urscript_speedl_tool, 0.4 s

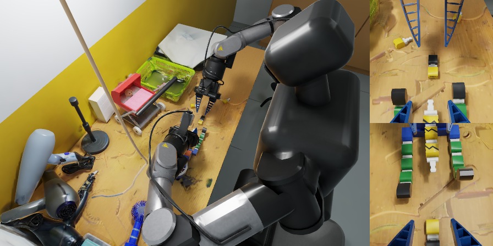R 78 782 642, -25 79 -56, -91 0 41, 35. L 27 770 537, 36 46 81, 91 0 -41, 33. Camera 866, 0 81 59, 100 0 0

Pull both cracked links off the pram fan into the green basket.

speedl(in_tool([0.002, 0.000, 0.000, 0.00, 0.00, 0.00]), a=5) # right
rq_move(164) # right
speedl(in_tool([-0.053, -0.004, -0.046, -0.02, 0.02, 0.02]), a=5) # left
rq_move(168) # left
